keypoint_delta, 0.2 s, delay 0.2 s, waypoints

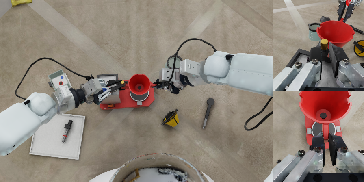R 62 1283 355, -65 76 2, 4 0 100, 8. L -54 1254 357, 85 36 39, 41 1 -91, 13. Camera 1435, 0 97 25, 100 0 0

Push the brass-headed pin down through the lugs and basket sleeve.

R500500501501500506500500490 L499501499504500492498500507
